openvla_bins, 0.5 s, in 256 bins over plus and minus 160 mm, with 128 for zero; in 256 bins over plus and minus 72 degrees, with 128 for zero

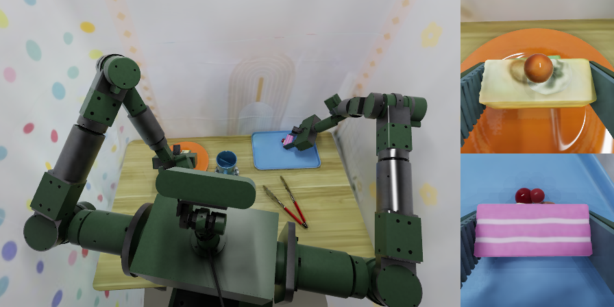R 274 -57 1153, -51 28 81, 39 -76 51, 64. L -206 3 1040, -1 -21 98, 100 -3 1, 65. Camera 949, 0 -56 -83

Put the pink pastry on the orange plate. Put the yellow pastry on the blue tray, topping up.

128 97 87 128 128 128 160 128 128 128 128 128 128 135
